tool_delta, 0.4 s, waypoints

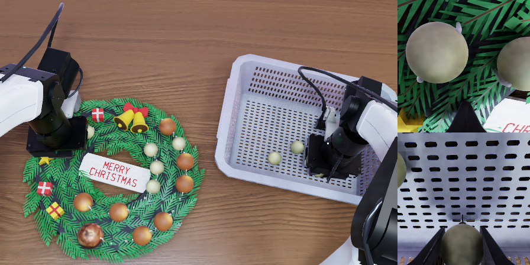R 339 799 282, 0 100 -5, 98 -1 -19, 26. L -166 803 302, 10 99 -4, 99 -10 6, 0. Camera 833, 10 91 41, 99 -11 0

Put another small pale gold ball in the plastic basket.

R507498501502504500496 L499496513500501500500
